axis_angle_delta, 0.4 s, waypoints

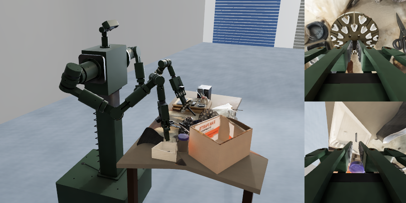R 522 -261 99, 14 1 -99, -53 85 -7, 17. L 478 342 94, 46 -18 -87, -36 -93 0, 13. Camera 949 -1674 859, -32 88 -34, 94 34 0

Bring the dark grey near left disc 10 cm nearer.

right position: -0.1 0.0 0.0; rotation: -0.11 -0.91 0.40 0.4; gripper: 1.8
left position: -1.6 0.3 -1.4; rotation: 0.33 0.09 0.94 0.4; gripper: 0.0
